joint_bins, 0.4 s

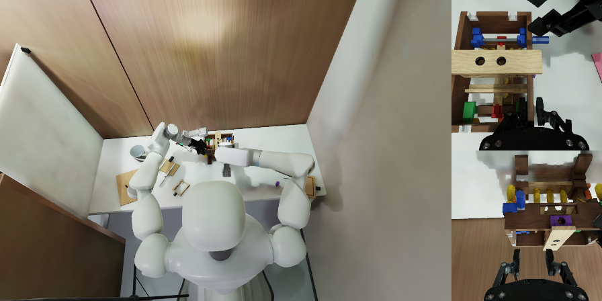R joints 112 19 -116 -91 -23 -8 63, 562 -55 202, 63 -3 -78, 5 100 0, 36. L joints -91 15 117 -33 -71 -1 -73, 580 50 148, -3 -71 -71, -100 4 0, 15. Camera -136 -29 1298, 52 -2 -85, -7 -100 -3

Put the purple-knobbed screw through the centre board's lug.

145 151 118 112 148 109 125 129 128 128 128 128 128 128 128 0
